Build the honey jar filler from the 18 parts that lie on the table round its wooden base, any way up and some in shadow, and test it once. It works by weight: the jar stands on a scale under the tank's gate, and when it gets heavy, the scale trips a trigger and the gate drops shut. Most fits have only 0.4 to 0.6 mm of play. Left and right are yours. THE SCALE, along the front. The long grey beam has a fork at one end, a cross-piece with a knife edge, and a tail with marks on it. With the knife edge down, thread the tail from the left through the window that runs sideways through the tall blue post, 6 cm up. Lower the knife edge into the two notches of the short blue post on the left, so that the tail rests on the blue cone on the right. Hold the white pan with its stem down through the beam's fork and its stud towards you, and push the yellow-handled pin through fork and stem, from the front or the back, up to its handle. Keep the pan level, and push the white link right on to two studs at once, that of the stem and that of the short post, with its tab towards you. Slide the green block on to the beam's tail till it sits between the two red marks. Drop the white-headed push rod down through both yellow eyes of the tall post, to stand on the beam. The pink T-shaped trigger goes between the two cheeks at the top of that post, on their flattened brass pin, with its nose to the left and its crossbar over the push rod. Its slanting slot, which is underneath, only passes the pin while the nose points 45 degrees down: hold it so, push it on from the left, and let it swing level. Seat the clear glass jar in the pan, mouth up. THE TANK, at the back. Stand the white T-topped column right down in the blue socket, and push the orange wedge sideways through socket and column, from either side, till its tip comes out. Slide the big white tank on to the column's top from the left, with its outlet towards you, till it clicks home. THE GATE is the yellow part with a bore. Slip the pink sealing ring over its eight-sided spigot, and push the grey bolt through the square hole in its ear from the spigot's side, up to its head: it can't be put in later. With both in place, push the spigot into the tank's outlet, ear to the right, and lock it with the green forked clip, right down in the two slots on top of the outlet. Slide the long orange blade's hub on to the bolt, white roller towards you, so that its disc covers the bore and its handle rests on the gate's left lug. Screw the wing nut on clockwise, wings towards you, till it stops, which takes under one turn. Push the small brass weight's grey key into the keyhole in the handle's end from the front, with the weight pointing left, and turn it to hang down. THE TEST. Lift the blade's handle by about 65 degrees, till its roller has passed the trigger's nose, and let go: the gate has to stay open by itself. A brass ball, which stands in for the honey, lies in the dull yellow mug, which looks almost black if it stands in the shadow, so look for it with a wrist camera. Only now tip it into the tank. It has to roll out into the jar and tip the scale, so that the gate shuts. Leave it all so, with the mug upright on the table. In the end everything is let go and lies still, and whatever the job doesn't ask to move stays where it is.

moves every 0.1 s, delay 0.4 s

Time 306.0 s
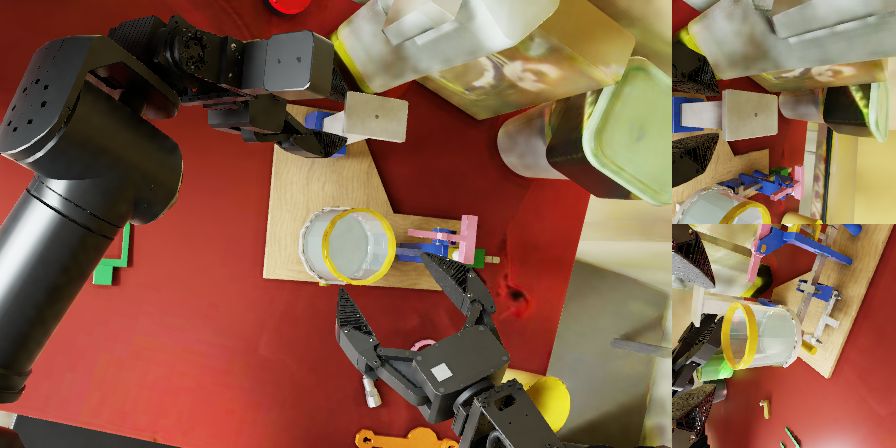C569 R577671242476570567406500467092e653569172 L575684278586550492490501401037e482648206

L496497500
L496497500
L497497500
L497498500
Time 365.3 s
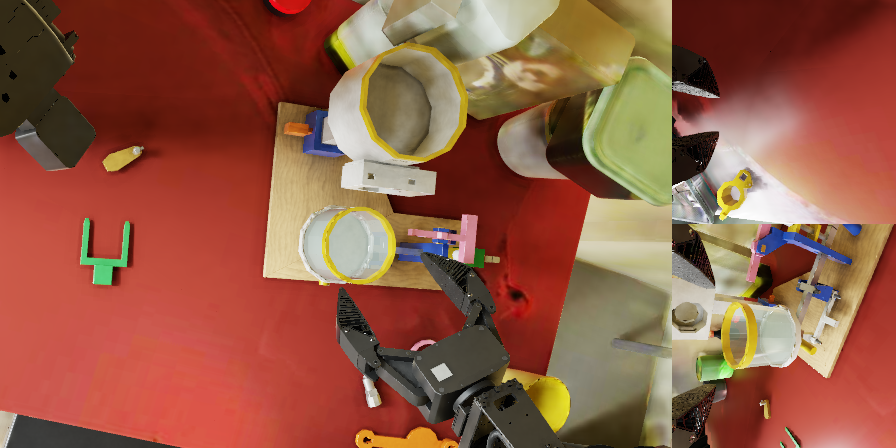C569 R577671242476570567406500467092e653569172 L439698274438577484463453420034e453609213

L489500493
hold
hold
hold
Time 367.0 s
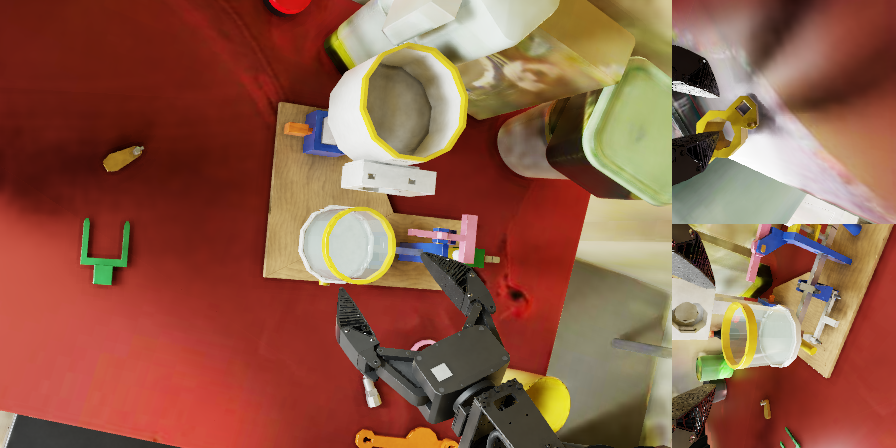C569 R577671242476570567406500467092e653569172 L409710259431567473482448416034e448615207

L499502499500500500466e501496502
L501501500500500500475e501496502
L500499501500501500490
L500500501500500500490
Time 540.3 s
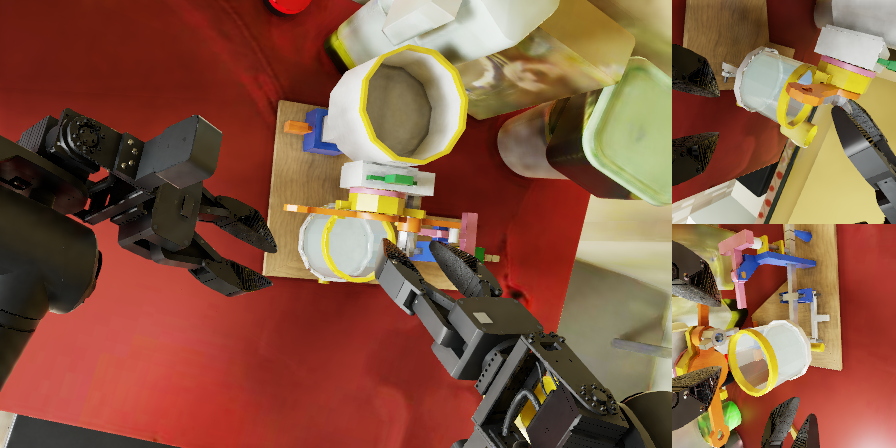C569 R586670247493581558401487506061e663610166 L556692238585535460475460412035e470659186

R501500502500501489475
R499500501500500497490
R503500501
R502500501
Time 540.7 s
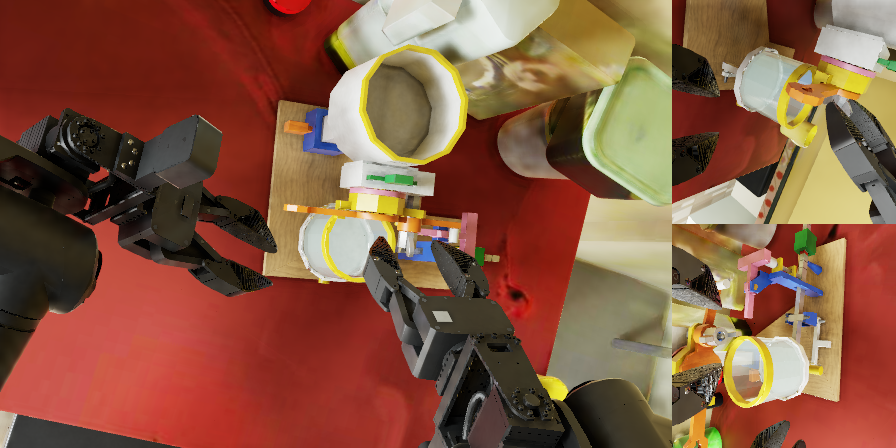C569 R585670247515581557401513508036e655608175 L556692238585535460475460412035e470659186

R502500501
R502500501
hold
hold
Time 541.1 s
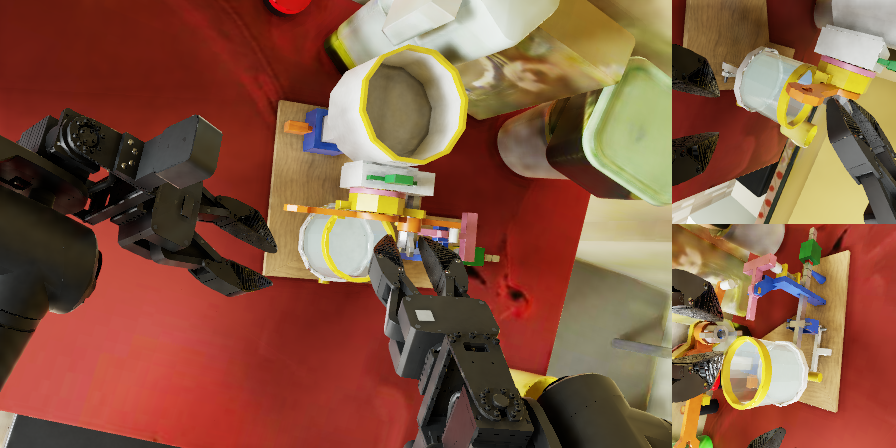C569 R585670247517581557401515508030e651607178 L556692238585535460475460412035e470659186

R502501500499501496500
R502500500499501492500
R498500500500499495470
R498500500500499499470e497494503
R500500500500500500478e499495501
R500500500500500500483
R499500499500500500483
R499500499500500500483
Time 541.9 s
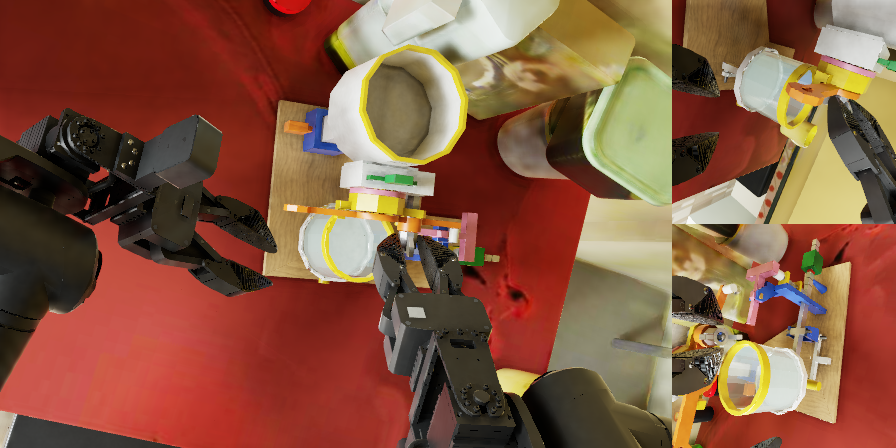C569 R586670247522580556403521508018e649606180 L556692238585535460475460412035e470659186

R499500500500499508490
R498500500501498516490
R500500500501499516490
R501500500501500512490
R500499500500500511490
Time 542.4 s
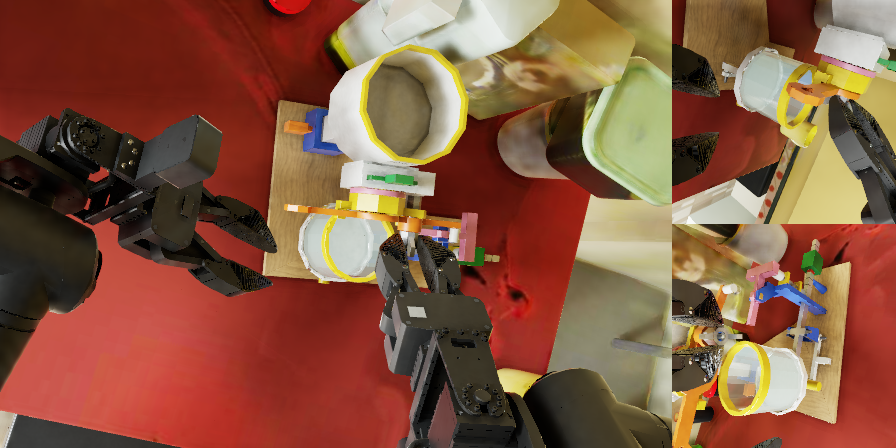C569 R586670247519581556402518507018e651605178 L556692238585535460475460412035e470659186

R500499500500500511490
R500499500501500510490
R499499500501499510490
R499500500500499510490
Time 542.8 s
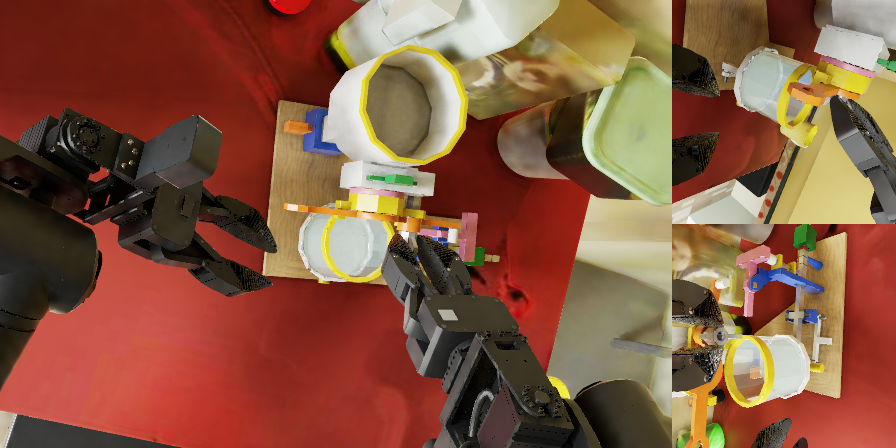C569 R586670247501582557400497506018e660607171 L556692238585535460475460412035e470659186

R499499501500500510490
R499499501501500510490
R500500500501499511490
R500500500500500500490
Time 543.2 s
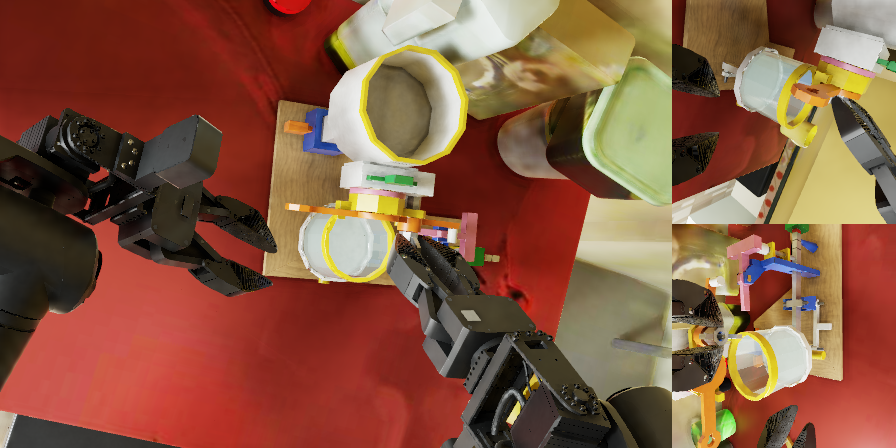C569 R585670247489581558402483505018e664608165 L556692238585535460475460412035e470659186

R500500500500500500490
R497499500
hold
hold
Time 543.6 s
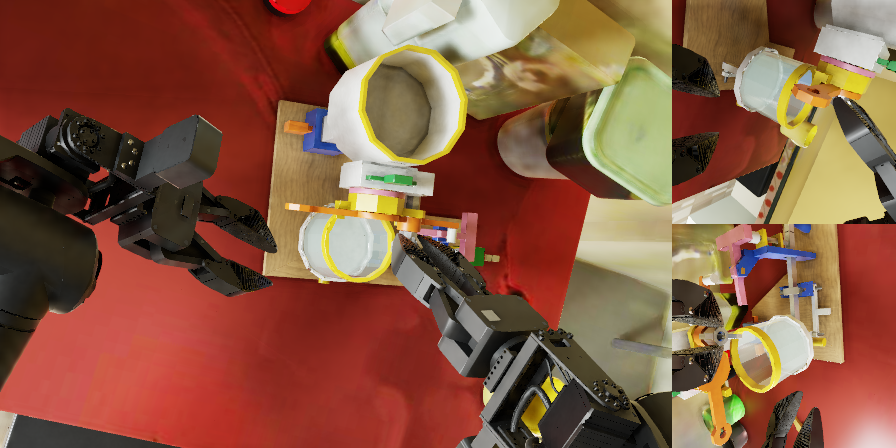C569 R586670247483579558403476505018e667609161 L556692238585535460475460412035e470659186

hold
R500500500500500500514
R500500500500500500510
R500500500500500501509
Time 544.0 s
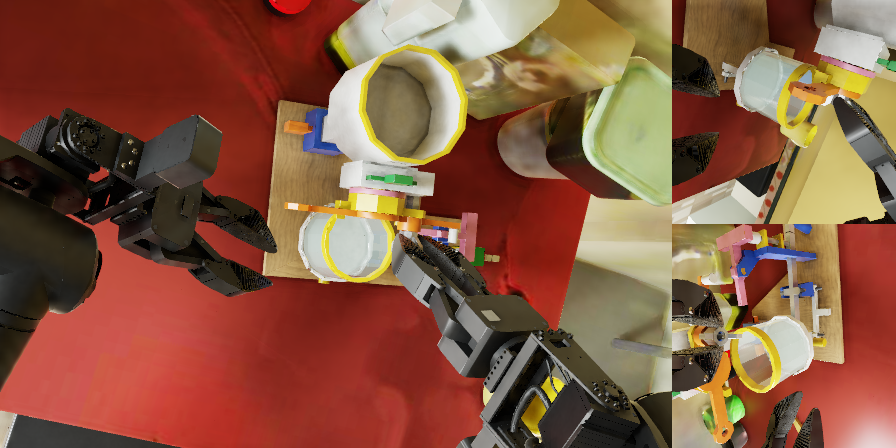C569 R585670247482579558403475504018e667609161 L556692238585535460475460412035e470659186

hold
hold
R500498501
R500498501
R501493497
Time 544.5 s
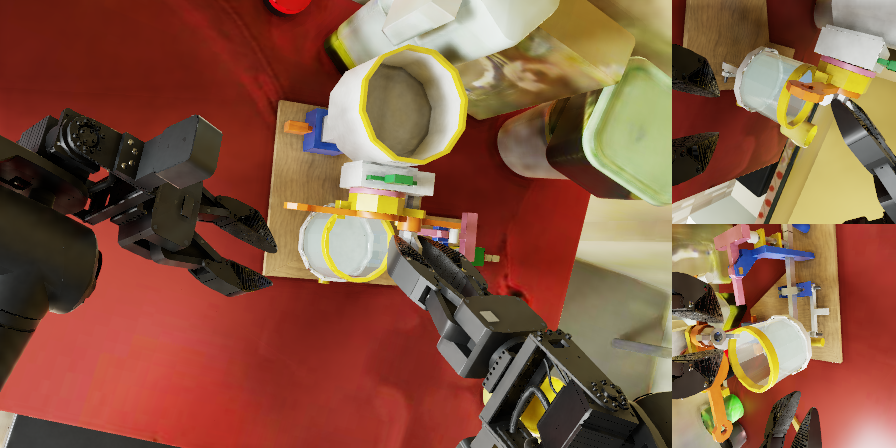C569 R585670247481579558403474504027e667609161 L556692238585535460475460412035e470659186

R502488492
R504469487
R506454485
R504465493
R501486500
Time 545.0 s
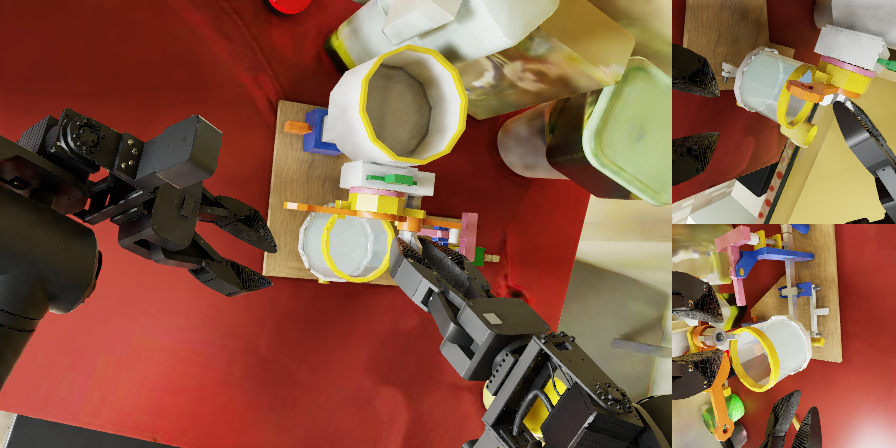C569 R586669245481579558404474504027e668608160 L556692238585535460475460412035e470659186

R500499499
hold
L499502501500499500500e498500499
L494507505502496501500e493500494
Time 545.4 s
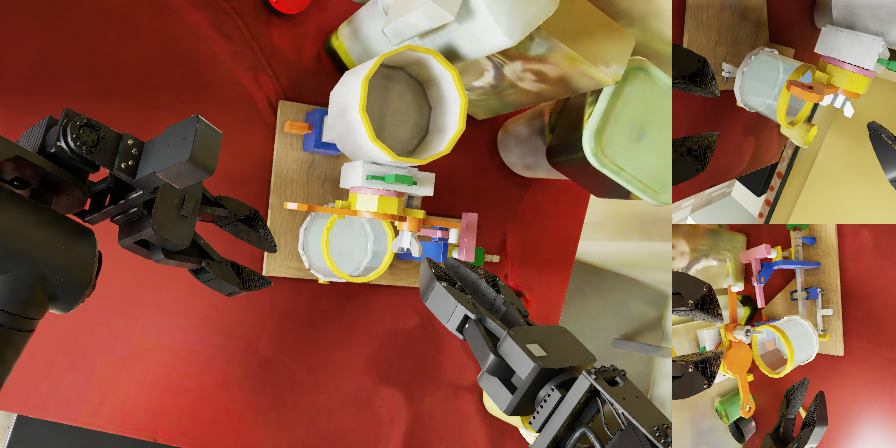C569 R587657242481579558404474504027e671604157 L556692238585535460475460412035e470658186

L487516510504491502500e485499488
L479522515506487503500e478498482
L471525518507484504500e473495478
L465525521509482505500e470492475
L459523523510481506500e468489474
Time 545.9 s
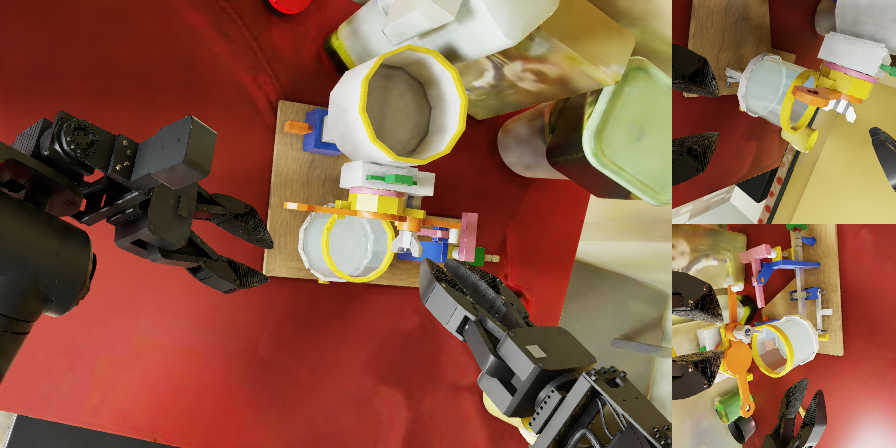C569 R587657241481579558404474504027e671604157 L554694241587537467481463409035e467658183

L456519524510480506500e468486475
L454514525510480506500e468483476
L454509523510482506500e470480479
L456504521509484505500e473480482
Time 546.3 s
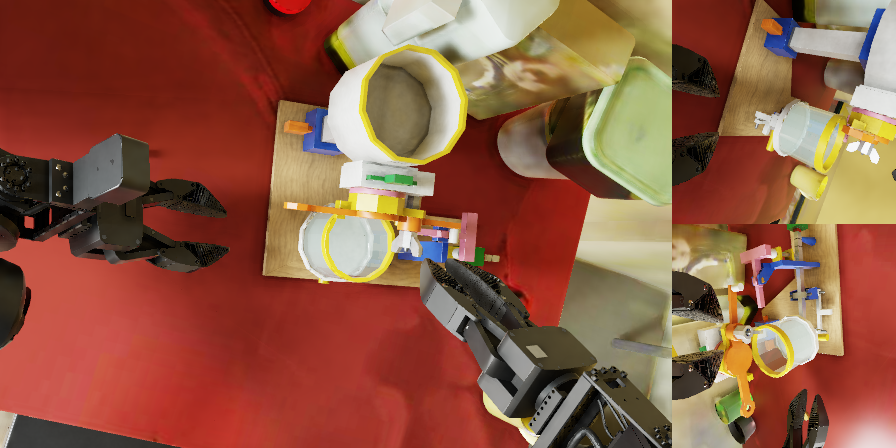C569 R587657241481579558404474504027e671604157 L540705252589546499511477403035e454654174

L462500518508485504500e478481485
L468498514507488504500e482483488
L477497509505492503500e487486492
L486498505503495502500e492491496
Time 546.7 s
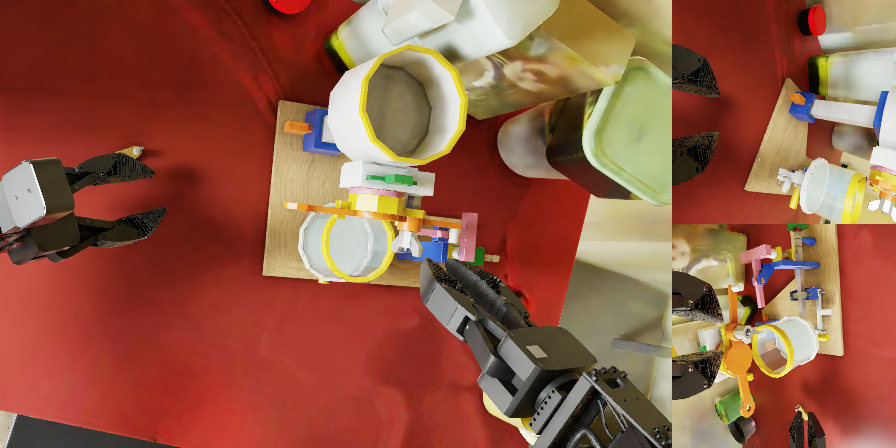C569 R587657241481579558404474504027e671604157 L522707263582549529537492408035e444648167

L495499501e497496498
hold
hold
hold
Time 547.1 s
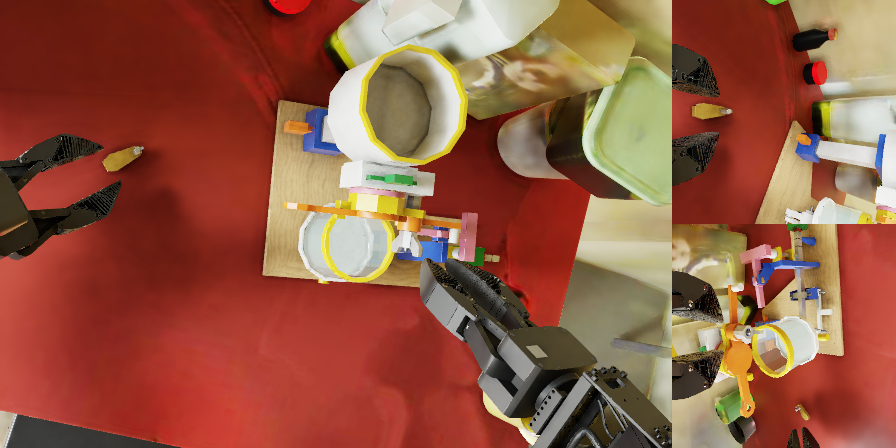C569 R587657241481579558404474504027e671604157 L514706267576550541547500412035e439643164

hold
L503504502500500500496
L507509504
L510511505
L511511505
L511511506
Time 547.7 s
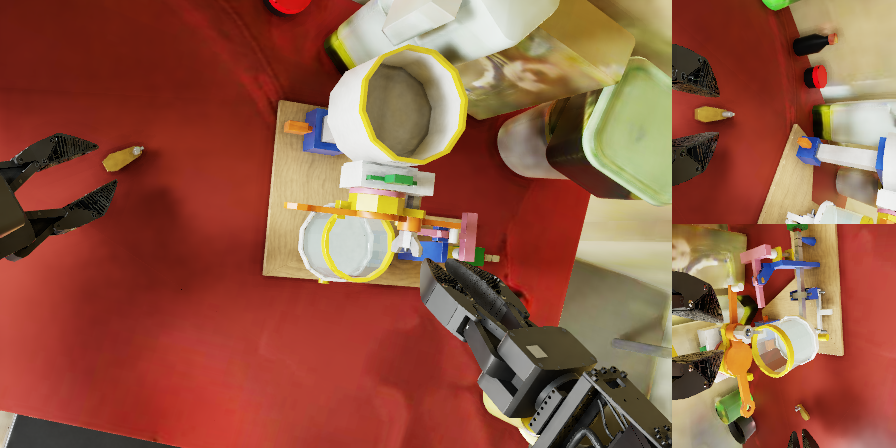C569 R587657241481579558404474504027e671604157 L515707267576550541547500412034e439644164

L508508504
L508506504
L510507506
L512508507
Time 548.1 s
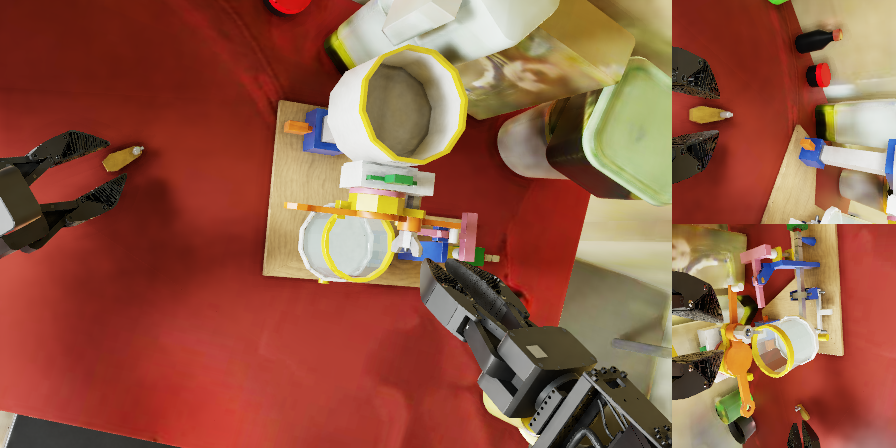C569 R587657241481579558404474504027e671604157 L518711269576550541547500412032e442646166

L509505504
L506504503
L505504502
L503503501500500500468
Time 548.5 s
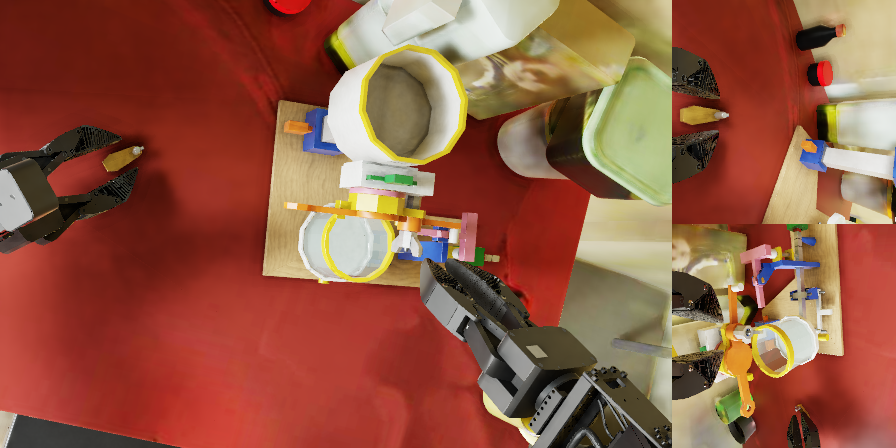C569 R587657241481579558404474504027e671604157 L522713271576550541547500412032e445649168

L501501501500500500468
L500501501500500500477
L501501500500500500494
L501500500500500500493
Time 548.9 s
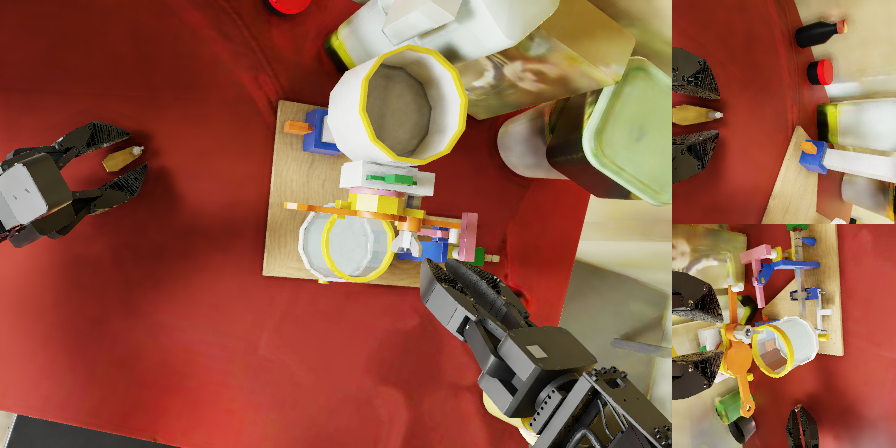C569 R587657241481579558404474504027e671604157 L523714272576550541547500412016e446650169

L501500499500500500493
L501495500
L501489500
L500472501
L499459501
L499469502
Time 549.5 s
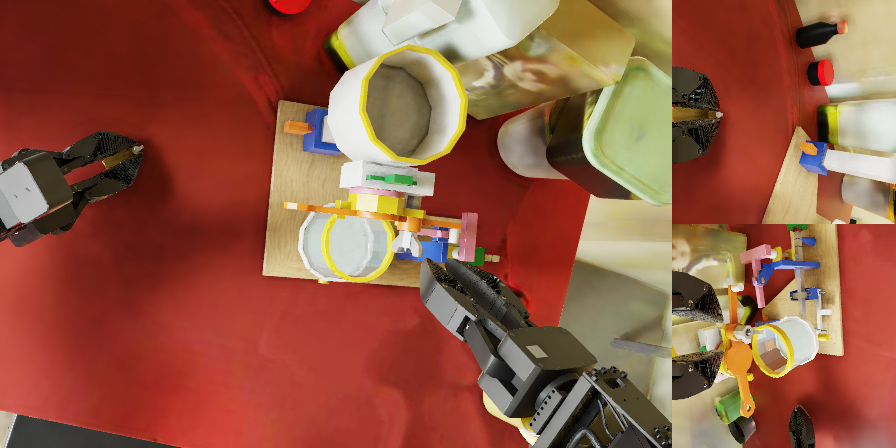C569 R587657241481579558404474504027e671604157 L524714272576550541547499412008e445649169

L499488501
hold
hold
hold
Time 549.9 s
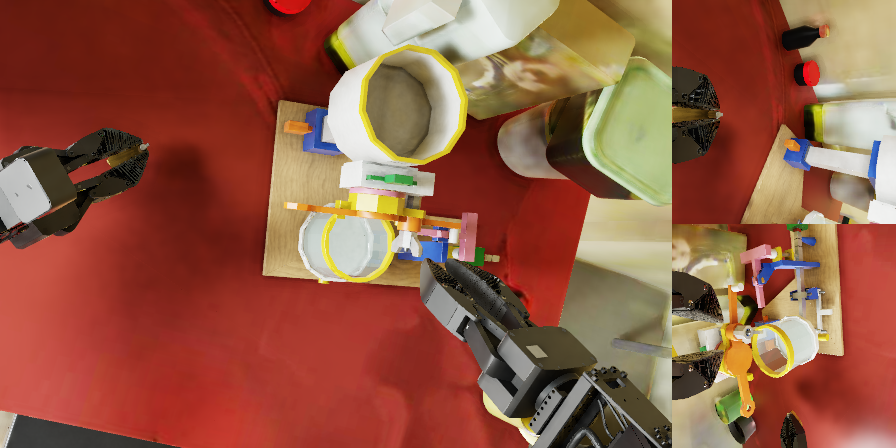C569 R587657241481579558404474504027e671604157 L524702272576550541547500412008e443646169

hold
R501501501e500498500
R504502501501499499500e502494498
R509506501502498498500e505490494
R514509500503497497500e508485489
R518511498504496497500e510481484
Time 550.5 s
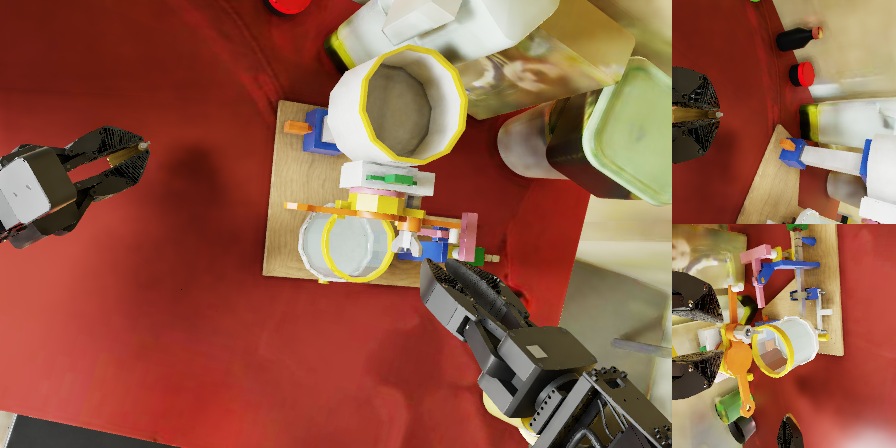C569 R587656242481579559404474503027e671602156 L524703272576550541547500412008e442645169

R522511497504496498500e511479480
R525512494504495499500e511478475
R527511492504495500500e511478472
R527511487503495501500e511481468
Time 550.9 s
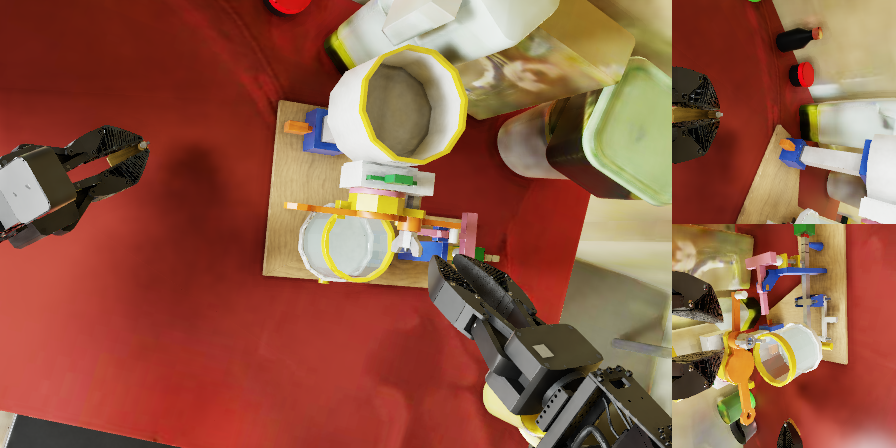C569 R592659242480576562403476497027e674597151 L523703272576550541547500412008e442645169

R524509484503495502500e509484466
R520507481503495504500e508488465
R515505479503494506500e507491464
R509504478502494508500e505496466
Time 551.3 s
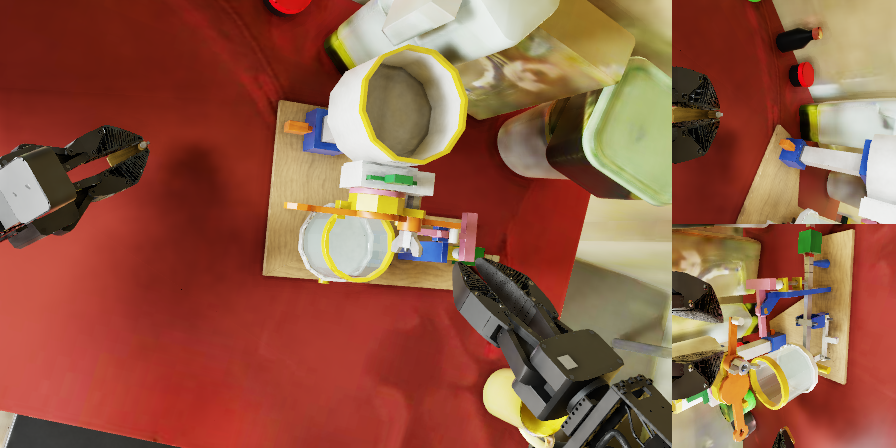C569 R600662240474572565404475489027e678590142 L523703272576550541547500412008e442645169

R504502477502494509500e504500468
R498500478502495509500e503503472
R495499480502495508500e502504476
R493498483502495507500e501505481
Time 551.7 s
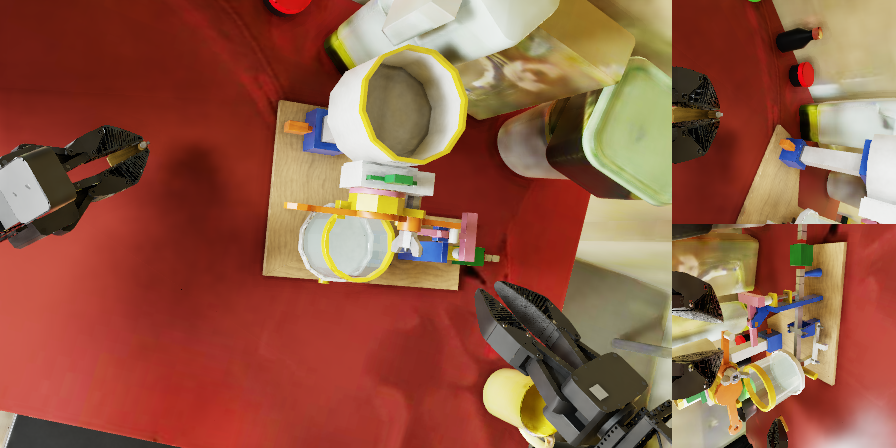C569 R606663231460564565409466478027e681587127 L523703272576550541547500412008e442645169

R494499487501497506500e500505486
R495500492500498504500e500503492
R498501496e500501497
R500502498
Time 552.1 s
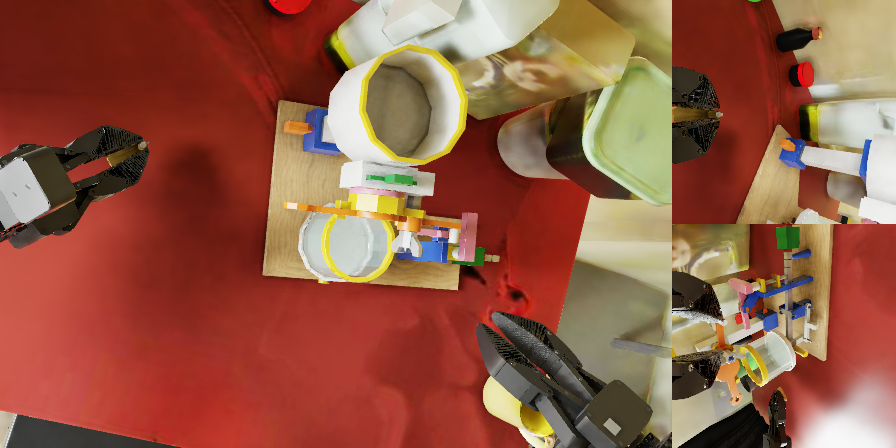C569 R603662224449557564415457470027e681588119 L523703272576550541547500412008e442645169

R501502499
R500502499
R500502499
R501502499
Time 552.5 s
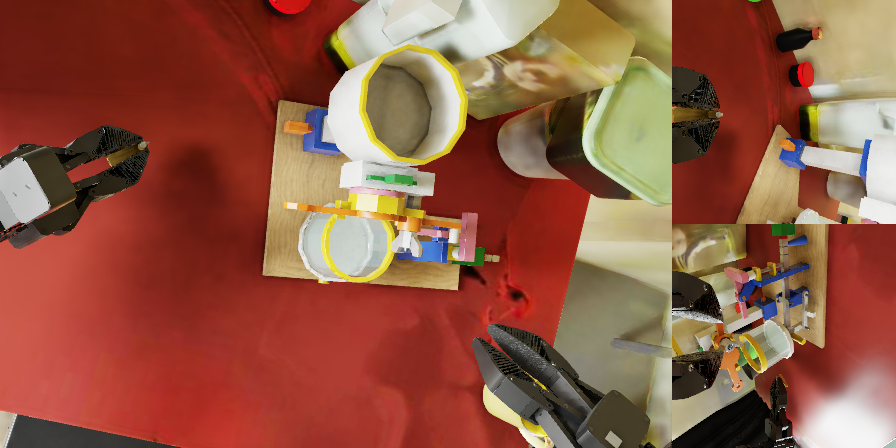C569 R602661223447556564416455469027e681588116 L523703272576550541547500412008e442645169

hold
hold
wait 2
Re500501498
R504500501501501502500e500503496
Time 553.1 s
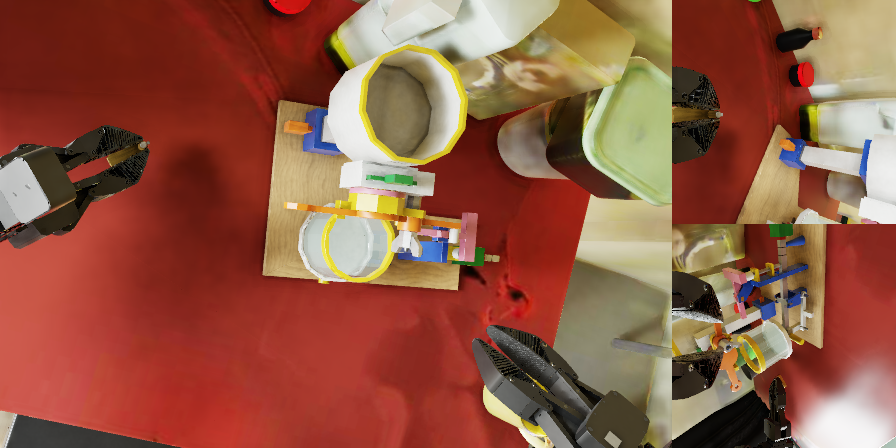C569 R603662222447556563416455469027e681589116 L523703272576550541547500412008e442645169

R508500502501503504500e500504492
R512502502500504506500e500506489
R514502502501505508500e500509487
R516502503502506510500e499512484
R516503501502506512500e499515483
R516503500502505513500e498517483
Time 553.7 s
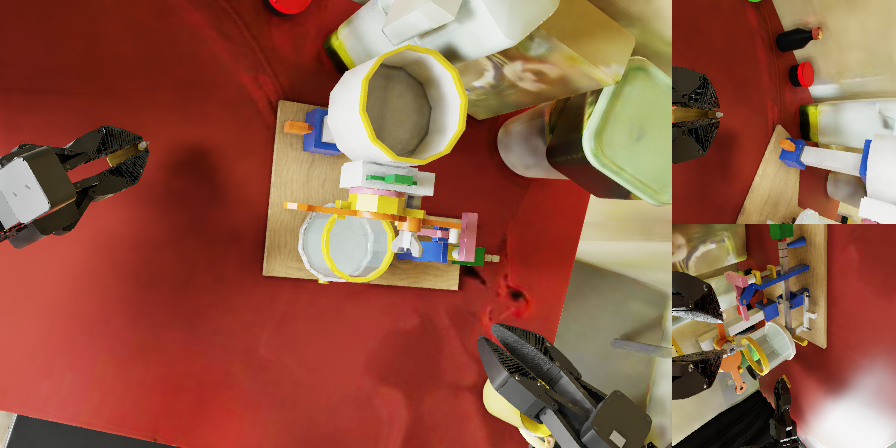C569 R606662223445551566418450471027e681591113 L523703272576550541547500412008e442645169

R514504499503505514500e497520483
R510504499504505515500e496524484
R507504498505505517500e496522488
R501505496505503516500e495526490
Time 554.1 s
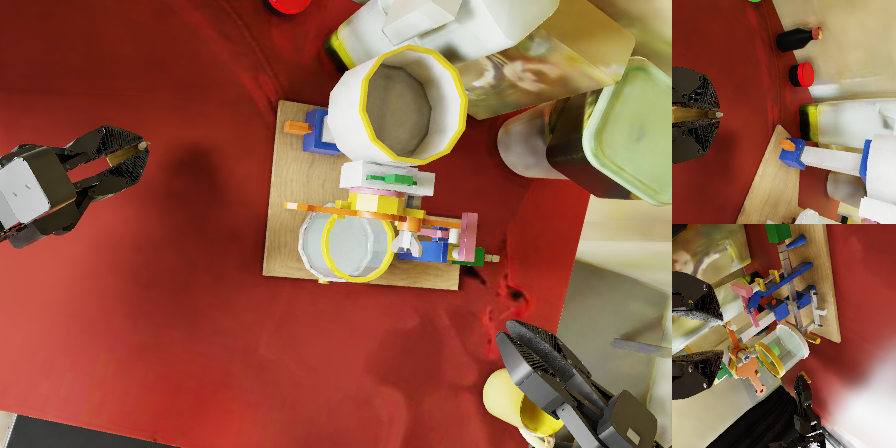C569 R611662223442541571425439474027e681596108 L523703272576550541547500412008e442645169

R494504494507501519500e492537488
R487505491508500522500e489549486
R480505489510499524500e486559485
R473505487511498525500e483567483
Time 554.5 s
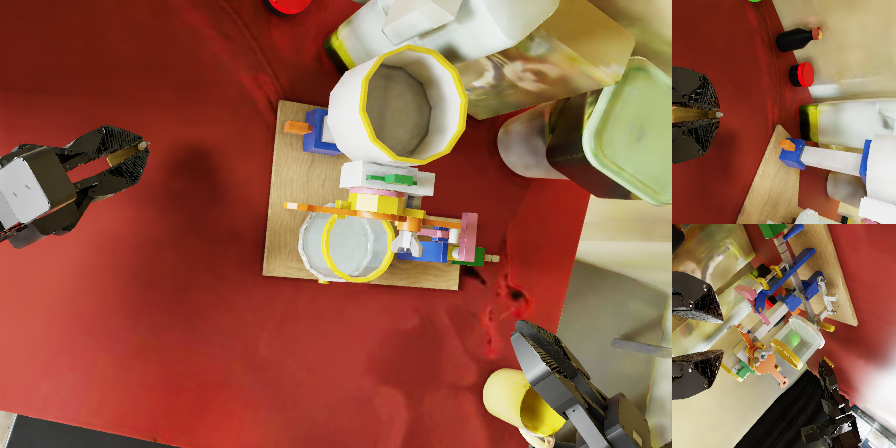C569 R614662223440526576436428474027e680601105 L523703272576550541547500412008e442645169

R468504484511497526500e480573481
R464502482511496525500e477575480
R463501481511495524500e476573479
R465499481511496523500e475568480
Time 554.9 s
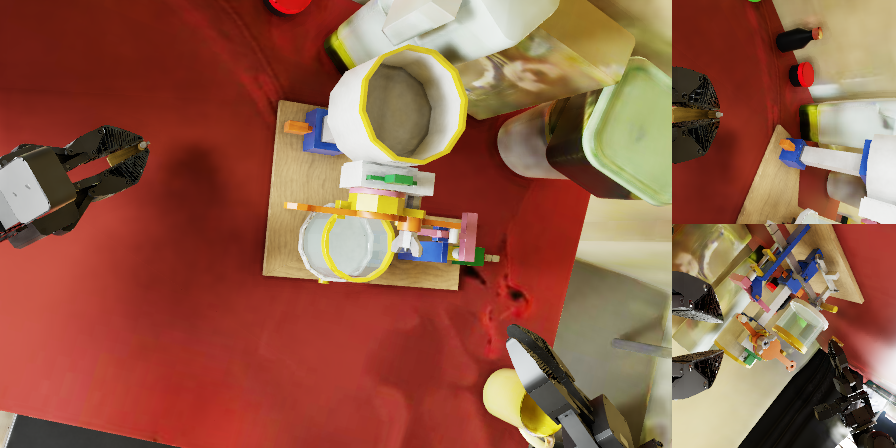C569 R610663221436510576449421468027e680605108 L523703272576550541547500412008e442645169

R471499481510497520500e477558483
R479500483508498516500e480544487
R487503489503499510500e488525494
R495499497502499504500e496509500
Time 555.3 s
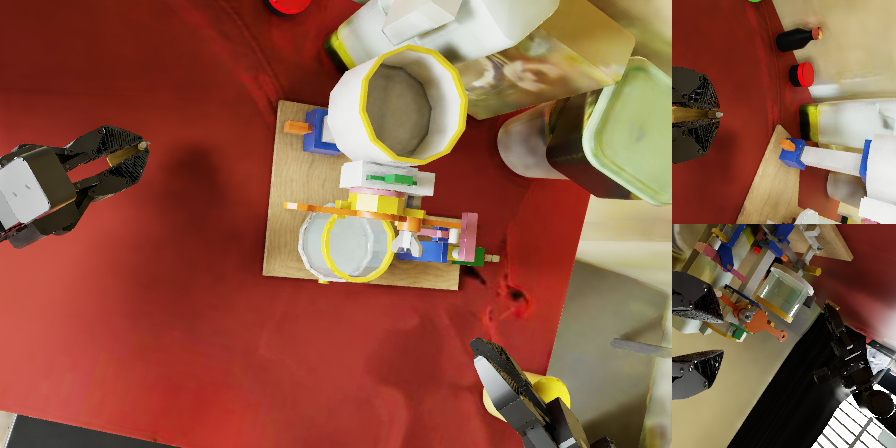C569 R598663217430491571467416457027e678617109 L523703272576550541547500412008e442645169

R498497500e499502501
hold
hold
hold
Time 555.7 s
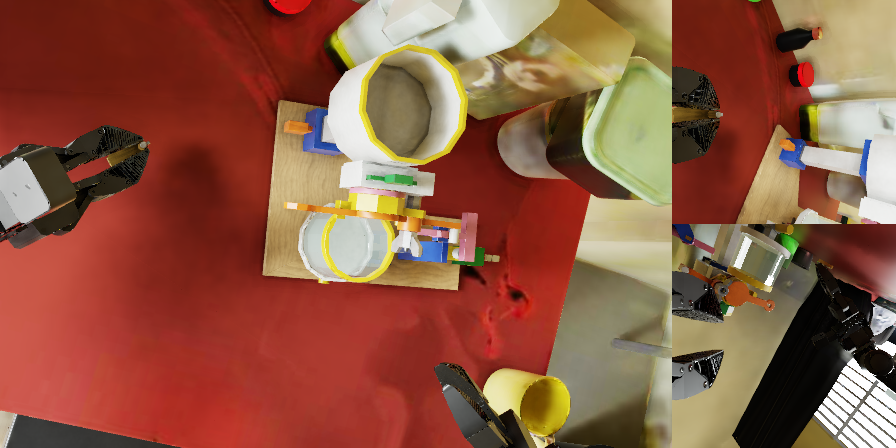C569 R592663212430475567482415450027e673629107 L523703272576550541547500412008e442645169

hold
hold
hold
hold
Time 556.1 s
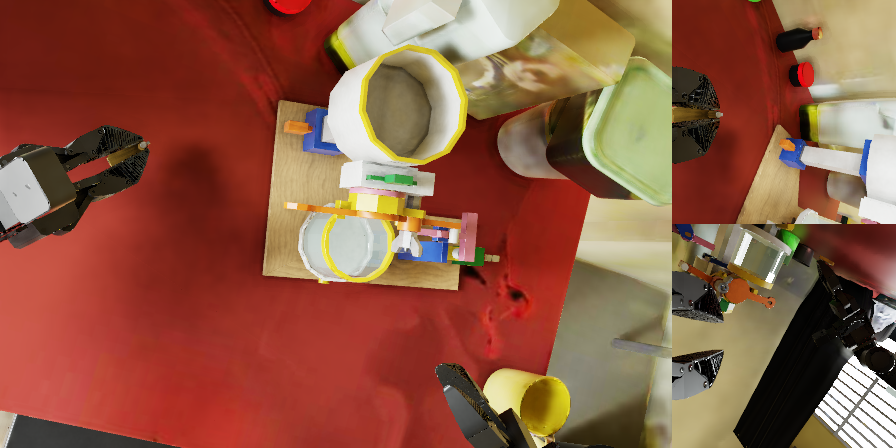C569 R592663212430475567482416449027e673629107 L523703272576550541547500412008e443646168

L506498497498500498493e502502499
L521491487491501491493e507508499
L542478472484504483493e513515498
L557461460479508476493e519519498
L565444450477512471493e524522499
L562432445478515470493e526522500
L552427445482517472493e525519500
L536434454487515477493e521515501
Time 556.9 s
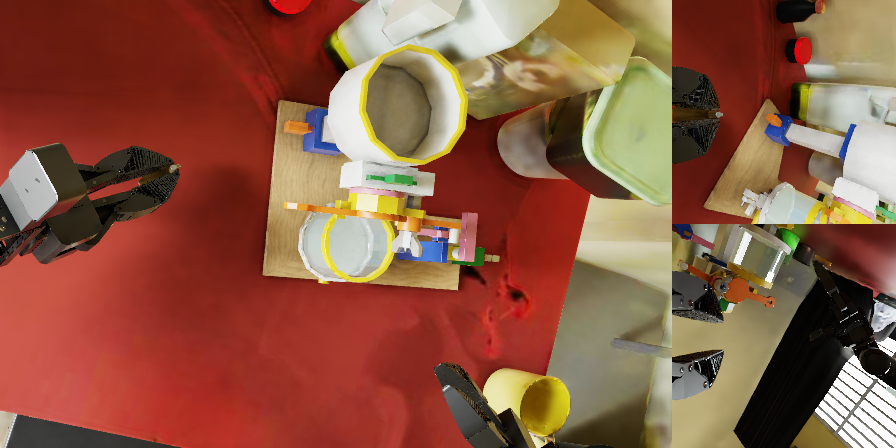C569 R592663212430475567482416449027e673629107 L541693257590537522535465413008e448651168

L520456471492510486493e514509501
L507481489497504494493e506504501
L502494499
L501498501
